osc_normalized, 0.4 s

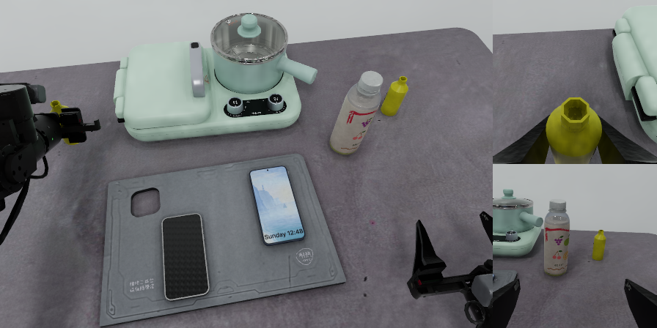R 242 -305 163, 100 -2 -7, -2 -100 5, 88. L 569 270 110, 85 -4 -52, -5 -100 -1, 36. Camera 74 0 607, 57 -8 -82, -14 -99 0

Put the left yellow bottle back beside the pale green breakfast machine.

[0.000, 0.000, 0.000, 0.000, 0.000, 0.000, -1.00, 0.163, 0.264, -0.087, 0.000, 0.003, 0.108, 1.00]
